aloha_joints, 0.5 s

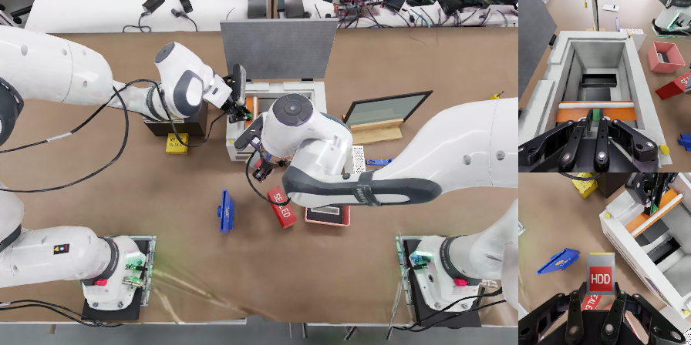R joints 68 11 -3 -120 1 139 14, 251 22 188, 2 11 -99, 77 -63 -5, 56. L joints 9 28 -47 -125 -23 162 79, 470 93 132, 0 -53 -85, -100 1 0, 14. Camera -14 35 938, 32 2 -95, 0 -100 -2
[0.156, 0.490, -0.822, -2.179, -0.406, 2.832, 1.385, 0.17, 1.189, 0.199, -0.050, -2.101, 0.017, 2.429, 0.241, 0.66]

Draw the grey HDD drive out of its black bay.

[0.156, 0.490, -0.822, -2.179, -0.406, 2.832, 1.385, 0.00, 1.311, 0.208, -0.039, -2.128, -0.105, 2.452, 0.693, 0.19]
